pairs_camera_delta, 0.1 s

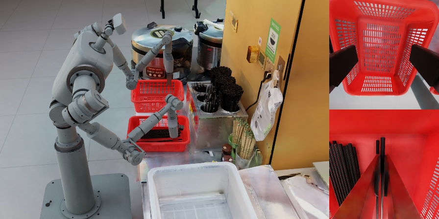R 62 173 2018, 12 74 66, 1 66 -75, 5. L 22 -194 2272, 0 83 56, 14 55 -82, 88. Camera 1320, 0 -83 -56

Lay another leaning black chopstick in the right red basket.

R: position x=+0 y=+2 z=+1 rotation rx=-0.5 ry=+0.1 rz=+0.0 grip=-4 | L: rotation rx=+0.0 ry=+0.1 rz=-0.1 grip=-1
